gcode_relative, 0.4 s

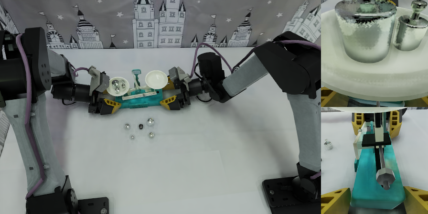R 345 34 18, -2 96 -27, 100 2 1, 55. L 344 184 21, -2 -95 -30, -100 1 4, 55. Camera -79 124 653, 51 -11 -85, -11 -99 6

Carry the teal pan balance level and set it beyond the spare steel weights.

T1 G91 G1 X-0.8 Y-0.8 Z8.1 A1.1 B-0.5 C1.0 S68.5
T2 G91 G1 X-0.6 Y1.0 Z4.5 A0.9 B0.6 C0.1 S67.6
